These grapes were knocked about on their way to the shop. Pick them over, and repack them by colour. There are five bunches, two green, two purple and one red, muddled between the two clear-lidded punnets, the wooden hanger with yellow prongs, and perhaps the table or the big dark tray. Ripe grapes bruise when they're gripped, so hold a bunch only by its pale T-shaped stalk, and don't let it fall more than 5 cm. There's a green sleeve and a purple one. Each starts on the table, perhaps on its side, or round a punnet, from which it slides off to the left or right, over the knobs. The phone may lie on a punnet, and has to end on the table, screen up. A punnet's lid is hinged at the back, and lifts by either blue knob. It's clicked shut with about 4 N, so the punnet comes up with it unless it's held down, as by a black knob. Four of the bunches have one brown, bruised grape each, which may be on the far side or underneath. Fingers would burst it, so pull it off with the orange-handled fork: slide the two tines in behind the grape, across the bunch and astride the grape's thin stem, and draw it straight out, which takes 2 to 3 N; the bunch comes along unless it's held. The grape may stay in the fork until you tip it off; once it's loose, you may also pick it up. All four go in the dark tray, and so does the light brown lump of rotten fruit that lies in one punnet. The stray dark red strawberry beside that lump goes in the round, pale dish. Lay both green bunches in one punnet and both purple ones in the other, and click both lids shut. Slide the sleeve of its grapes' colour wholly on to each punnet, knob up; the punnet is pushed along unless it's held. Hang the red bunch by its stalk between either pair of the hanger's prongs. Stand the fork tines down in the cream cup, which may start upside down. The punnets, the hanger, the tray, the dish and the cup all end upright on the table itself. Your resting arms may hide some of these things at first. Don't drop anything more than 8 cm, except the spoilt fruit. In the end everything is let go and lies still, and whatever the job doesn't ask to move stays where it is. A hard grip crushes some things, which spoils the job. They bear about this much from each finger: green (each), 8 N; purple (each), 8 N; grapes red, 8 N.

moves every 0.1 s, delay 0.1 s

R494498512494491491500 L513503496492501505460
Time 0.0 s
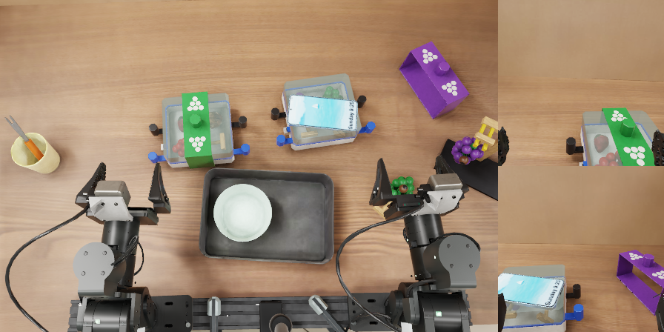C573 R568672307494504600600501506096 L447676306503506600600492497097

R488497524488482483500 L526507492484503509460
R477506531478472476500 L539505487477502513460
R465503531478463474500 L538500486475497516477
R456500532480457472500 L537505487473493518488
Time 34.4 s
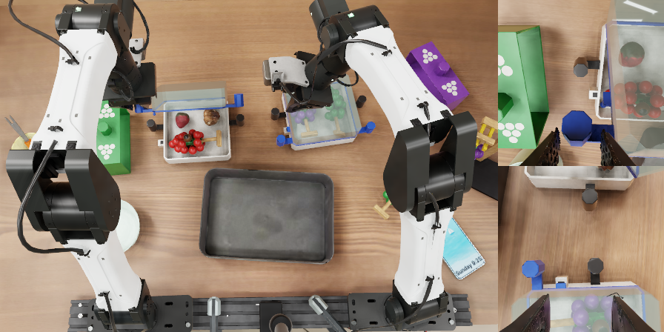C573 R516695345454588493490502600038 L445689337499600499599501511029

R501497500 L501512493494500499500
R501497500 L501511494495500500500
R501497501 L499507495495500500500
R501497500 L498500496496500500500
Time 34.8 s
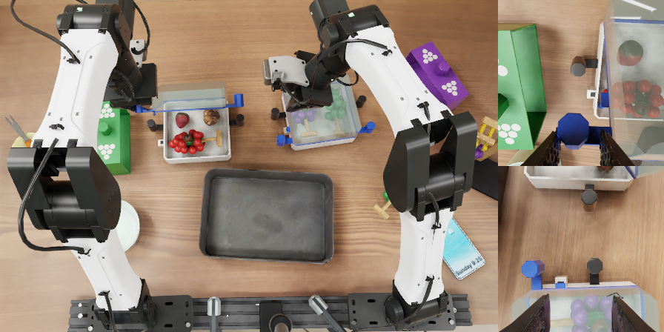C573 R516695345454589493490503600038 L445690336500600496599501511029

R501497501 L501485495502500501500
R501498501 L503471495508500502500
L506474489516500503500
L508479484524500503500
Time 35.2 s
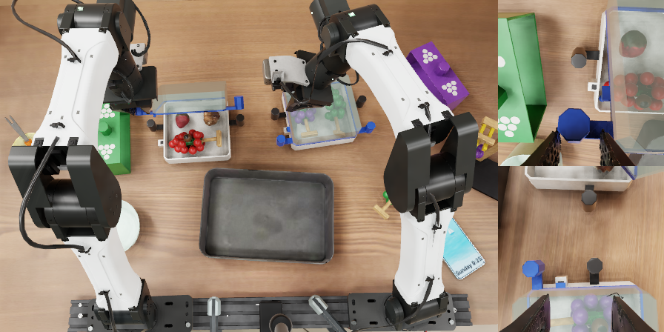C573 R516695345454589494490502600038 L445689335500600498599500511029

L509485478525500504500
L507491475523499504500
L504495475522498505500
L504496475522498504500
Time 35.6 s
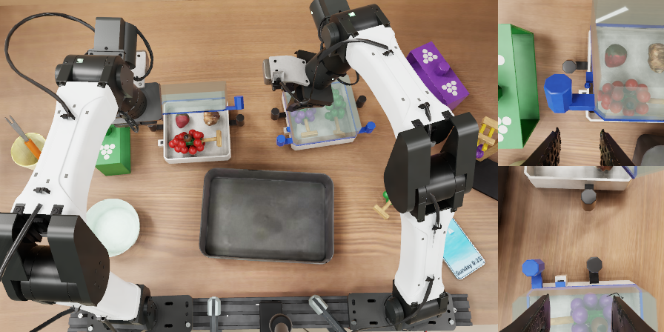C573 R516695345454589494490502600038 L449687330499596528599498510029

L505496477523498504500
L506498479523498504500
L509503482523498504500
L512507483522498504500
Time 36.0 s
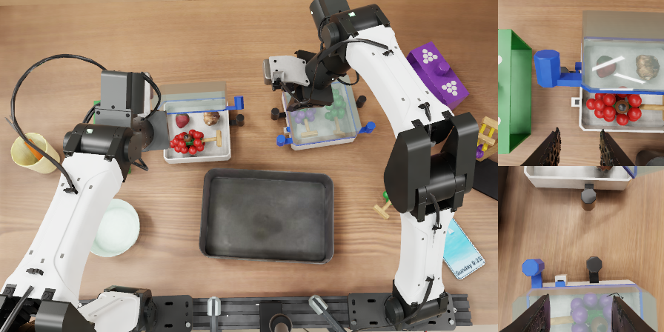C573 R516695345454589494490502600038 L453688325498584554600497509029

L515514487521497504500
L516519490521496504500
L515530495518495505500
L512537499515494506500
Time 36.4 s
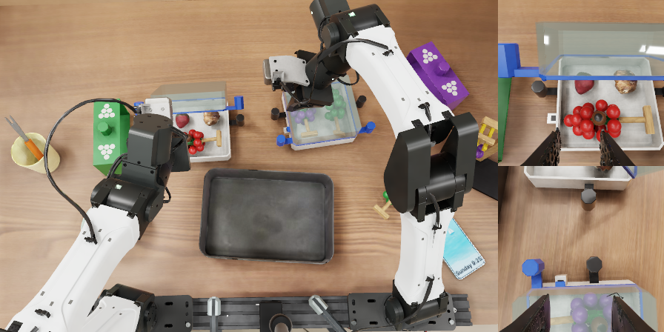C573 R516695345454589494490502600038 L462694325499567574600496505029

L506530510512494507500
L502523518509495508500
L495494533502496504500
L491473544494497501500
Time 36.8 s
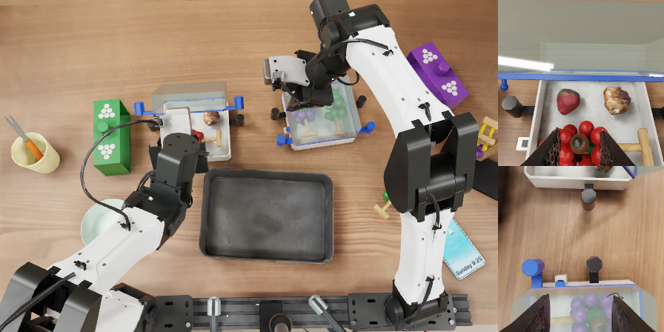C573 R516695345454589494490502600038 L465703330494560580600500507029

L492457557492498498500
L497457562493500496500
L499476557489502497500
L499486556488503497500
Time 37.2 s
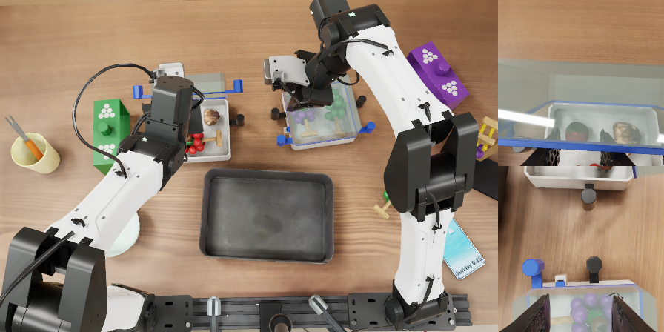C573 R516695345454589494490502600038 L462694348492573568599500511029

L498495557488503497500
L498500557488502497500
L499507552489502497500
L499512547490502497500
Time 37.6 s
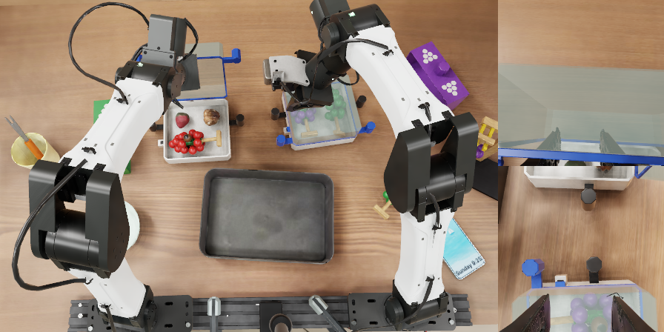C573 R516695345454589494490502600038 L461696365494585553599500511029

L500505529496501498500
L502496514501501500500
L502490504
L501488504503500501500
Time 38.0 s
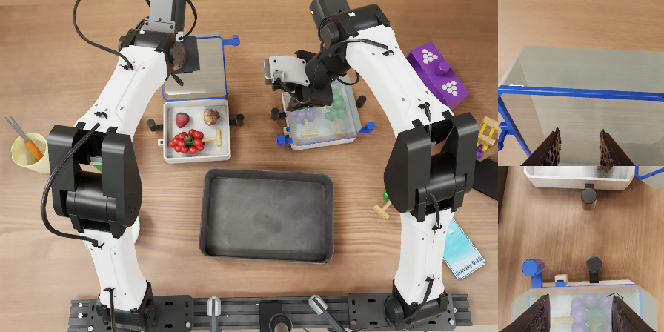C573 R516695345454589494490502600038 L460700371495588548599499511029

L500488504503500501500
L500488504503500501500
L500489504503500501500
L500489504503500501500
L500490503
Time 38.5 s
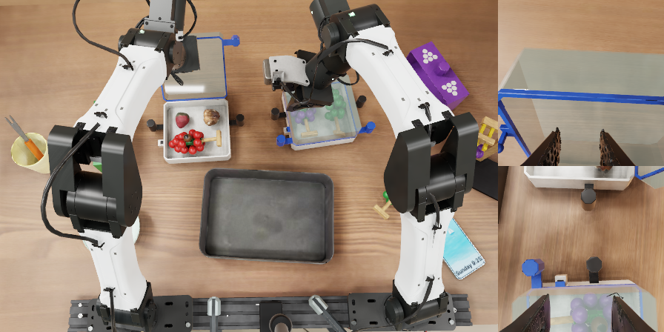C573 R516695345454589494490502600038 L460699371495587548599499511029

L500492502
L500493501
L500494501
L500494500
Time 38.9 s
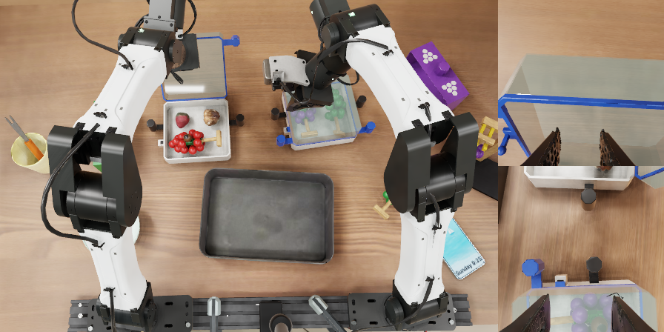C573 R516695345454589494490502600038 L460698372495587549599499512029

L501495500
L501495500
L501495500
L501495500
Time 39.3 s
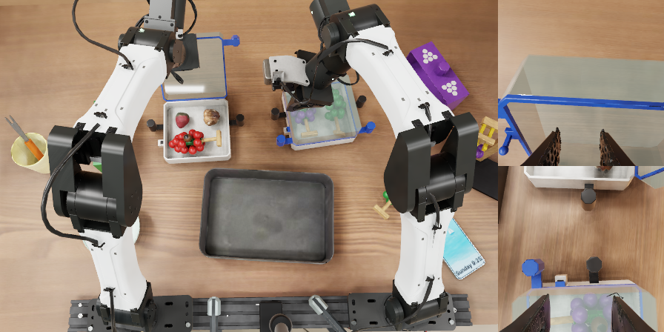C573 R516695345454589494490502600038 L460698372494587549599500512029

L501496500
L501497500
hold
hold
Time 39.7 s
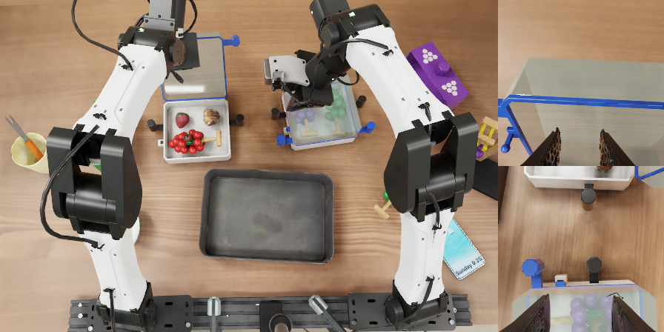C573 R516695345454589494490502600038 L460697372494586550599500511029

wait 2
R516500493502515505495 L506489491499504499500
R532501486504530510495 L512477481498508499500
R551504476502544511493 L527480477500521498515
R560508474499551512495 L540491478504532496515
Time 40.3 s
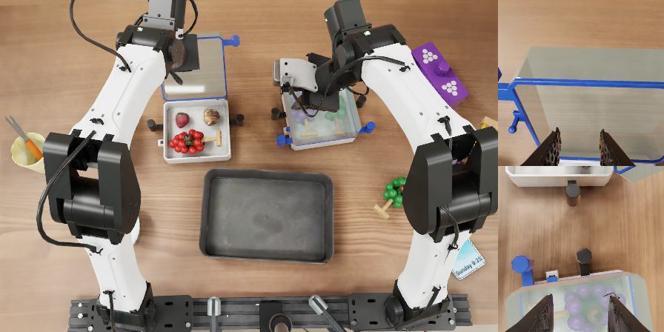C573 R524692345449584518512487598031 L462690368497586551600501505036

R557516472497552514500 L550517474501542497508
R556523471496553515500 L554539468496548499500
R556528471496554517500 L556553466493552500500
R557532471496554518500 L557556465493554499500
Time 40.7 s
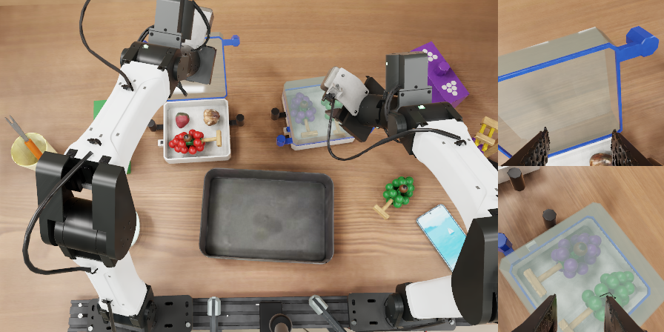C573 R542691340454571554561481577029 L476693362520584550593500464044

R556540473496553519500 L555546469496553499500
R554546476497552519500 L553541471497553499500
R547550480497545517500 L550542469497552499500
R542551482496539516500 L548540470498551498500
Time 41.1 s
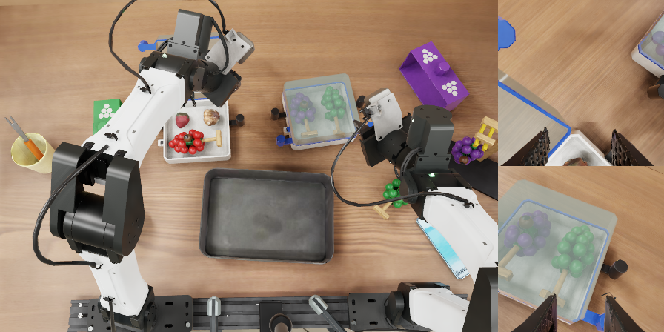C573 R557697336474556578592490538029 L491700354541585534564501423044

R530541485493527511500 L547535474499548497500
R520538485489517507500 L546533475499545497500
R512527488491510503500 L532526482499532496500
R509524490493507502500 L519521489498519496500
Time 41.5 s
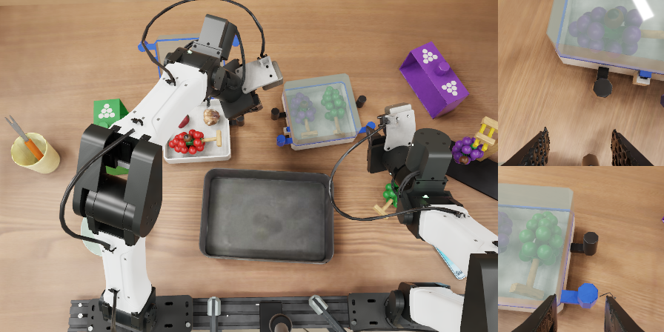C573 R563701335484554583598498521029 L503706348551585514525502403044

R507524489493506501500 L508517493497509497500
R506524489493505501500 L504517495495505497500
R505520490494504500500 L503519494494503498500
R503510495497502500500 L503519494494502498500
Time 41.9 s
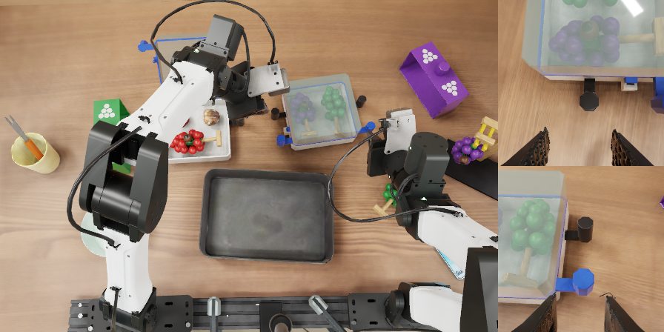C573 R565706333487558580599500516029 L505706348553584512518503402044

R502504499 L502517495494501498500
L500510496496501499500
L500505498
hold
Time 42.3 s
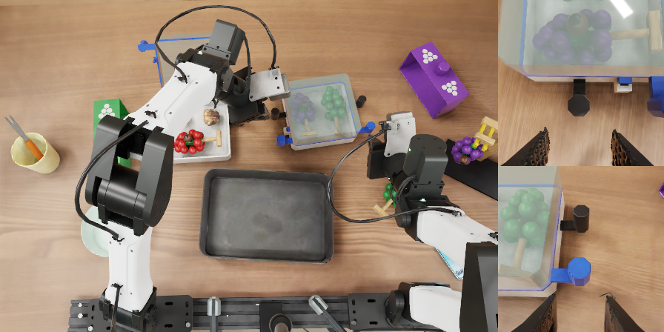C573 R565707333487559580599500515029 L506710346555583507516498401044

hold
hold
R495500514502498500500 L505512506501498501500
R490500528503497500500 L511522510501496502500
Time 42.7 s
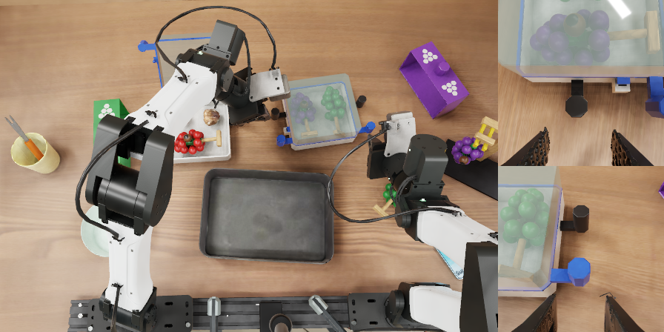C573 R565707333488558580599500515029 L506711347555583508516499401044

R491499525502497500500 L508520509500496502500
R492493525504498500500 L508518503499497502500
R492494523505499500500 L510511504501497502500
R495504517502500500500 L512510502500499501500
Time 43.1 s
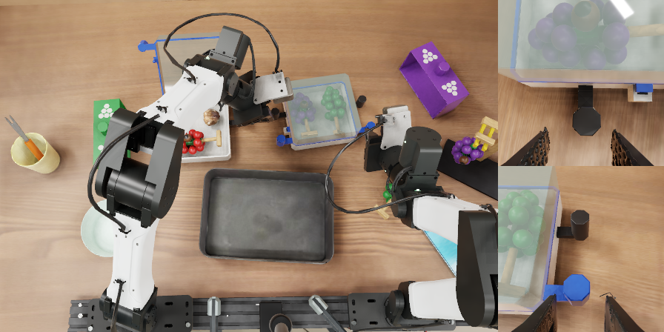C573 R564710339487558580599500516029 L508717349555583509517499402044

R499511510499501500500 L512513496499501501500
R500505508 L509510497
R499500507 L505504499
R498500506 L503501499
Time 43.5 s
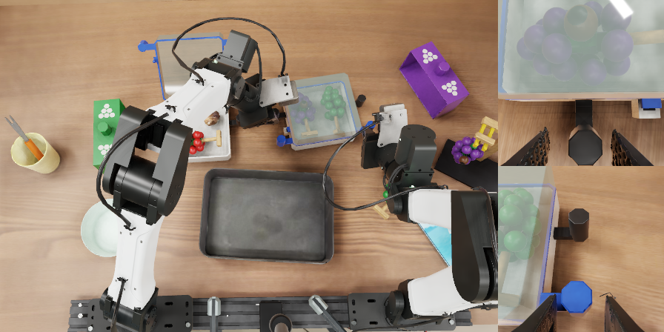C573 R564713340487559580599500515029 L511720348555583507516498401044

R498500506 L503501499
R498500506 L503501499
R498500506 L503501499
R499500504499500500495 L502502499499499500495
R499500502499500500495 L500502499499499500495
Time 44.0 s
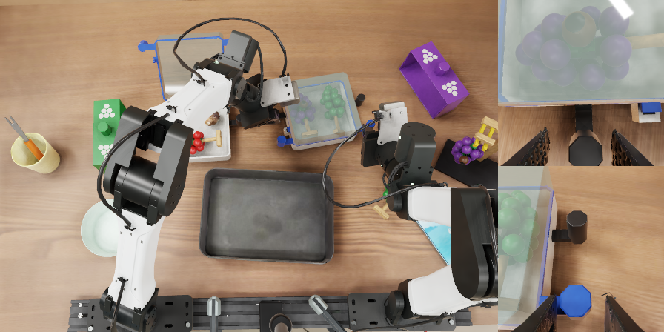C573 R564713341487559580599500515026 L512720348555583507516498401042

R499500500500500500492 L499502500499499501492
R499500500500500500492 L499502500500499501492
R501501499500500500492 L499502500500500501492
R502500500500500500492 L499502499500500500492
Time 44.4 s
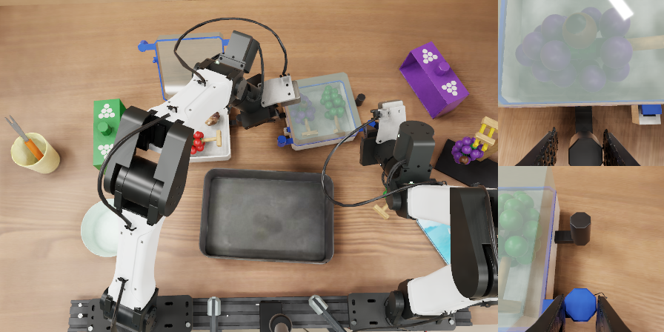C573 R564713341487559580599500516018 L512720348555583508517498401031

R501501499500500500495 L499501499500500500492
R499500499500500500495 L499501499500500500492
R500501499500500500506 L499502499499500501492
R500500499 L498502499499500501492
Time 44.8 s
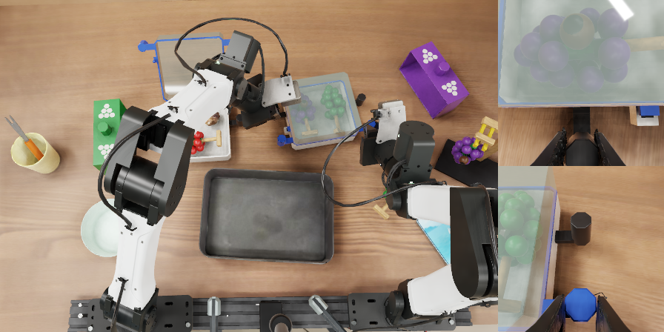C573 R564713341487559580599500516018 L512720348555583508516498401019

L498501500500500500492
L498501500500500500495
L498501500500499500495
R499493501499499499500 L497504498499499501506
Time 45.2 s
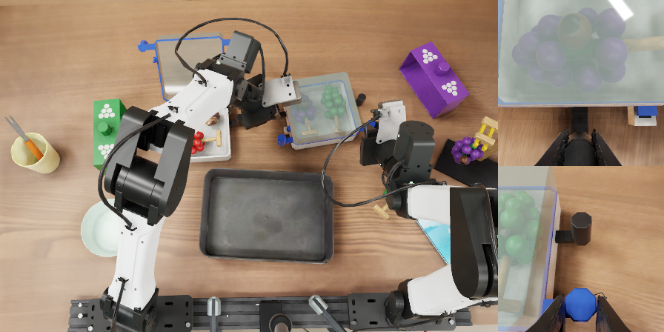C573 R564713341487559580599500516018 L512720348555583508516498401018

R499485503498499498500 L497507497
R499483504 L497507497
R500479505498500498500 L497505498
R499475508497500498500 L498503499
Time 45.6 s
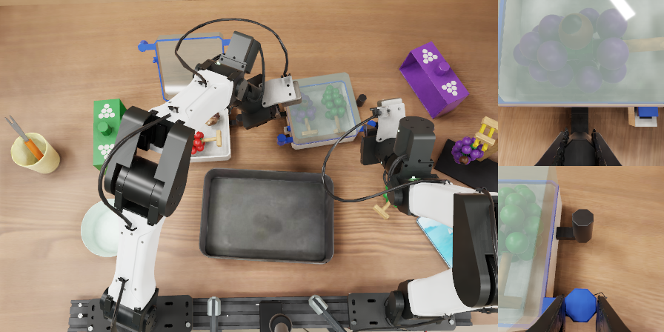C573 R564713341488565575599499516018 L512720348555583508516499401018

R500473510 L498503499
R500470512501499499500 L497503500
R499468513500499499500 L497503500
R498466514501499499500 L497503500
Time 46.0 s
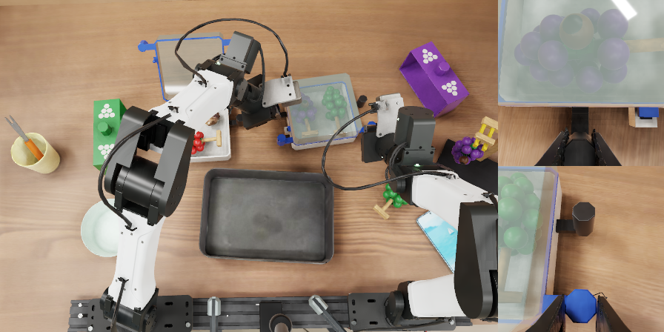C573 R564712340489574566599499517018 L512720348556583508516498401018

R498467515504499499500 L497503501
R498469515500500499500 L497503501
R499471515495500498500 L497503501
R500476514498501500500 L498502501
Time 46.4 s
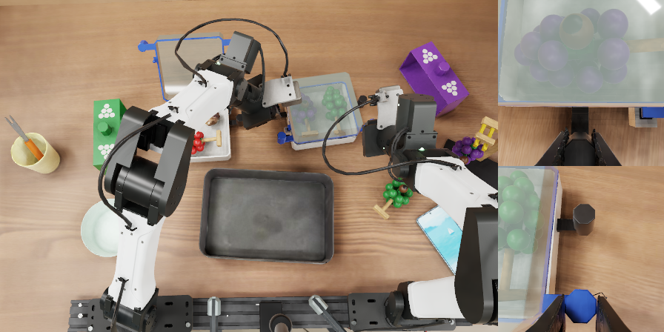C573 R564709341491581558599500517018 L512720348556583508516498401018

R500484512503501501500 L499502501
R500487511505501502500 L499502501
R499487511505501502500 L499502501
R498487511505501502500 L499502501
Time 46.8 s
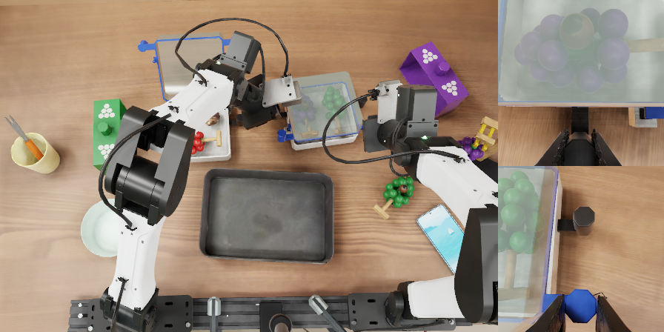C573 R564708341491582557599500516018 L512720348556583507516498401018

R498487511505500502500 L499502501
R498487511505500502500 L499502500
R498487511505500502500 L499502500
R498487510505501501500 L499502500
R499487509505501501500 L498502500
R499488508504500501500 L498502499
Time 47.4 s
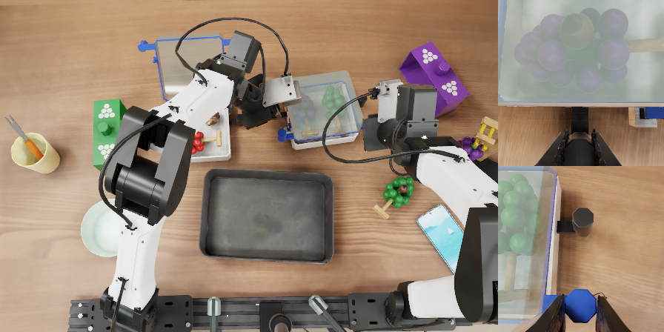C573 R564708342491581558599500516018 L513720348555583508517498401018

R499489507503500501500 L499502499
R498490506503500501500 L499502499
R498492505 L499502498
R499495502 L500502498
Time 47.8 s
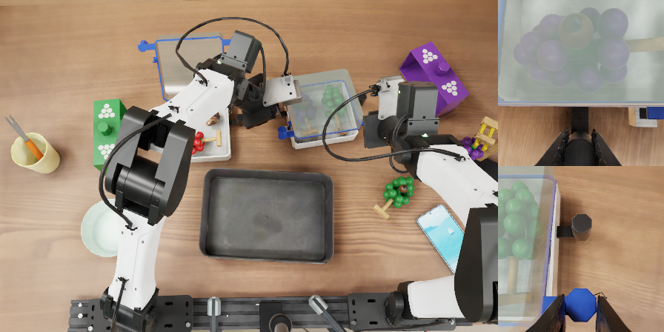C573 R564706343491580559599499516018 L512720349555583508517498402018

R499496501 L500502498
R499496501 L500501498
R499497501 L500502497
R499496501 L500501498
R499497501 L500502497
R499497501 L501502497
R499497501 L501502497
R499497501 L500502497
R499497501 L500502497
R500497501 L500501498
R500498501 L500501498
L500501498
L500501498
L500501498
L500502498
L499501499
L499502498500501500521
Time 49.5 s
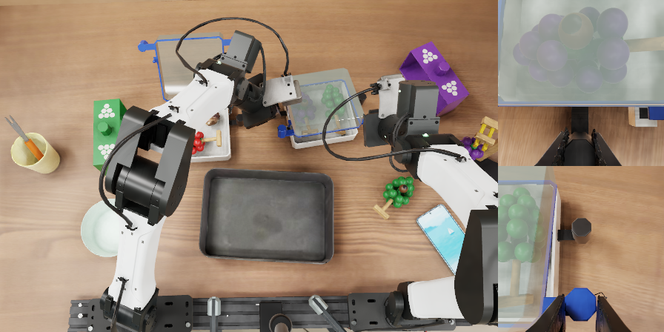C573 R564706343491580560599500515018 L512720349554583508517499401018

L500501498500501499521
L502496501501501498511
R500502498 L506484507504500496500
R500503497 L506482508504500496500
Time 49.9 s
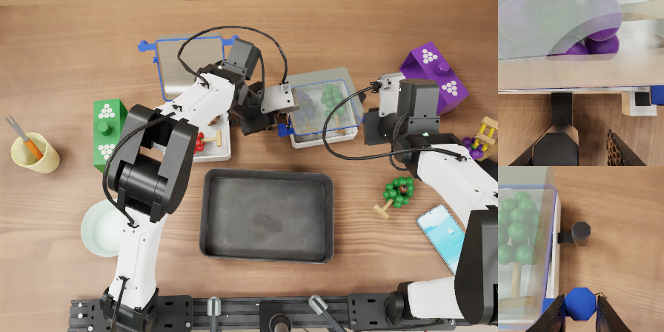C573 R564705344491579561599500515018 L510725346552586505517495402038

R500503497 L506482507504500496500
R500503497 L499473509505500496500
R500503497 L492463511506499495500
R499492506492499497500 L485454508506500495500
R498482514485499495500 L480449504505500496500
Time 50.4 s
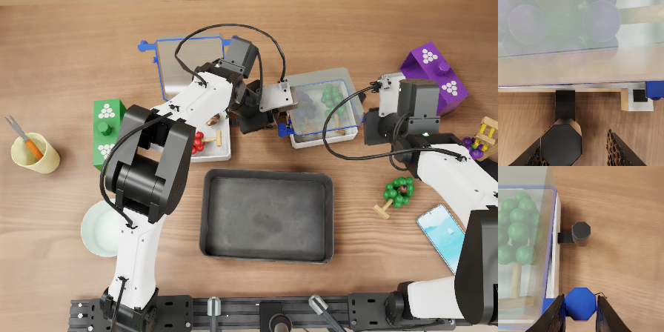C573 R564704344491581558599500515018 L508721347553584506518496402038

R498480519481500494500 L466453497504500497500
R498487521480500494500 L454459492503500497500
R497493519479500494500 L448451494505500497500
R497495518478500494500 L449442500507501497500
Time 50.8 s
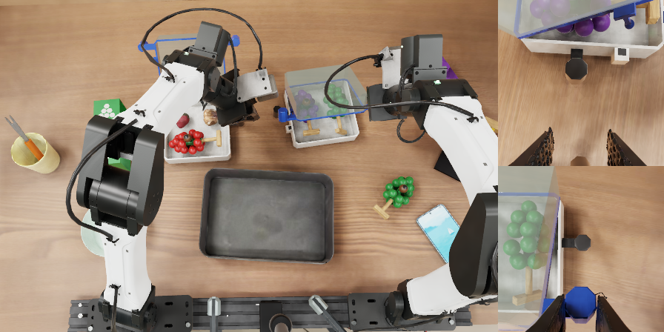C573 R564695349494593537599500515018 L494708345554584507520495402038

R497498518478499494500 L458456496504494500500
R496500518478499494500 L464472495500487504500
R496503519477498494500 L474487494497481504500
R495505519477498494500 L480499495494476504500
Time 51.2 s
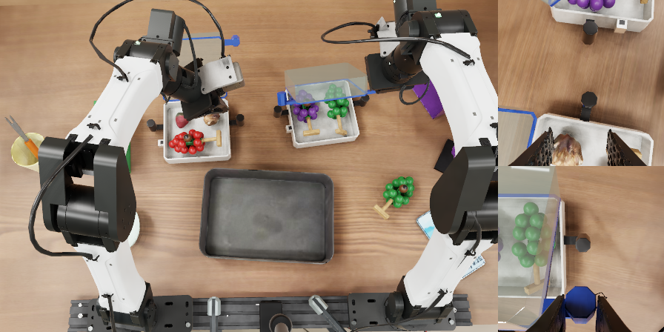C573 R563689355498599512599501513018 L482698344553584513529496404038

R497509511485497496500 L482503498494473503500
R499512503493497498500 L482503498493471503500
R500511496495497498514 L481501497492470503500
R499510495495497498510 L480500498492469503500
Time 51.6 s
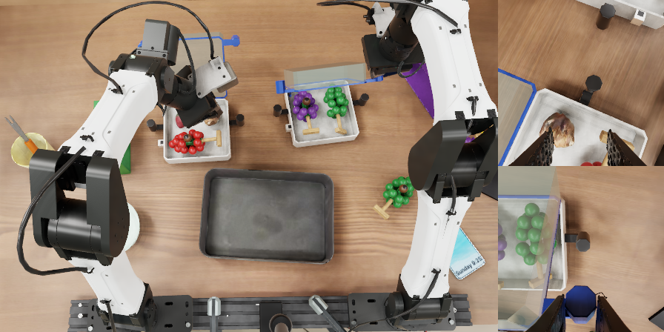C573 R562688359498600504599501513023 L479700342547586519551492414038

R499508495495497498500 L480500498492469503500
R500508493493497498500 L480500498493469503500
R500499488496497498500 L481501499493470503500
R500493484500497498500 L482501498493470503500
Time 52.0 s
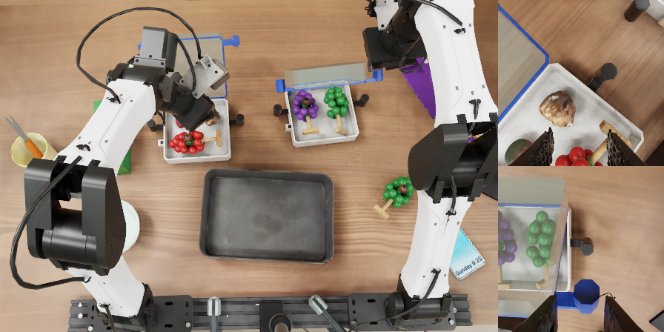C573 R561684360496600508599503513028 L475702341539589524572487432038

R498500475506497499500 L483501498493470503500
R497503468512498500500 L484500497494470503500
R497510460513498500500 L484500496494470503500
R498519457511498499500 L484501495493470504500
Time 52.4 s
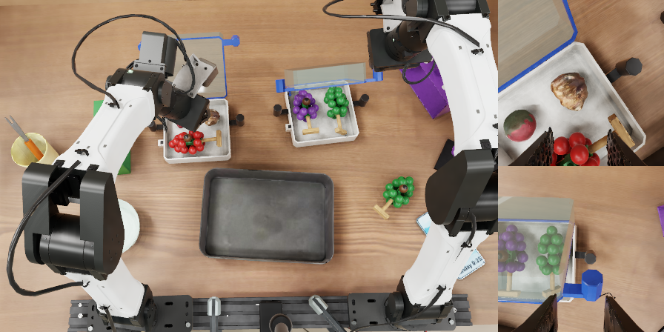C573 R560676358492594533599503514028 L471703340530592525588484455038

R497529458509498499500 L485502495493471504500
R497533459509498499500 L485504493492471504500
R496537462509500498500 L486505497493471504500
R496539464510501497500 L485506500493471505500
